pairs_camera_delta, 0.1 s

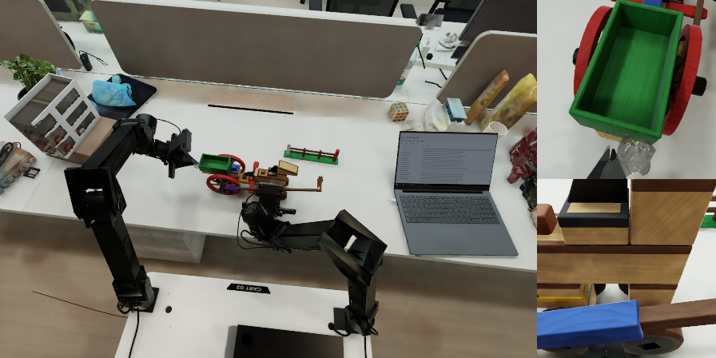R 9 49 943, 13 -58 81, 99 14 -6, 0. L -245 -54 935, 74 28 61, 12 84 -53, 0. Camera 888, 2 -52 -85

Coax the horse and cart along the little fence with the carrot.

R: position x=-3 y=-8 z=-2 rotation rx=-0.1 ry=-0.7 rz=-1.0 | L: position x=+4 y=+0 z=+1 rotation rx=+0.2 ry=-0.2 rz=-0.3
